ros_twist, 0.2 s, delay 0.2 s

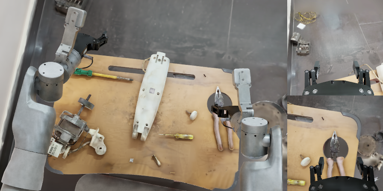R 456 -209 90, 49 11 -86, 24 -97 1, 69. L 572 227 173, 81 -12 -57, -14 -99 2, 69. Camera 150 -12 1222, 25 5 -97, 20 -98 0

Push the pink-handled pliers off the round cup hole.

right_twist: {linear: {x: -0.029, y: 0.005, z: -0.023}, angular: {x: -0.01, y: 0.14, z: 0.03}}
right_gripper: {position: 0.069}
left_twist: {linear: {x: 0.000, y: 0.000, z: 0.000}, angular: {x: 0.00, y: 0.00, z: 0.00}}
left_gripper: {position: 0.069}
